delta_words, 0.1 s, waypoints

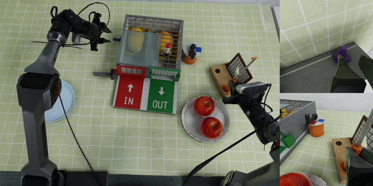R 345 751 351, -19 37 91, 98 1 20, 16. L -136 770 573, 51 80 31, 12 -43 90, 31. Camera 850, 0 92 38, 100 0 0

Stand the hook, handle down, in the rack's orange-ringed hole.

R down 9 near 1 tipnear 2 cw 1 close 16 L away 1 tipaway 0 open 1
